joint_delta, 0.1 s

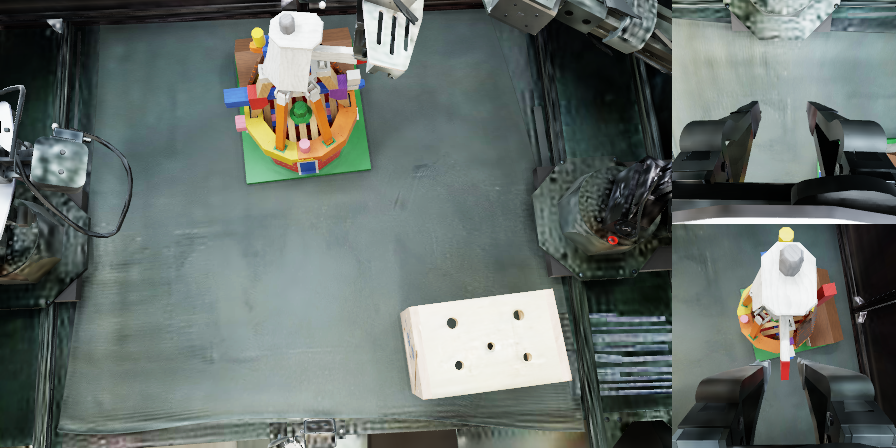R joints -25 -1 -11 2 80 -16, 170 -77 311, 13 33 -93, 98 -15 8, 24. L joints 0 -38 25 0 103 -1, 4 327 273, 0 0 -100, 100 1 0, 38. Camera -191 -26 901, 23 -2 -97, -5 -100 0

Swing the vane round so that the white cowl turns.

R498513531503468494501 L500500500500500500501
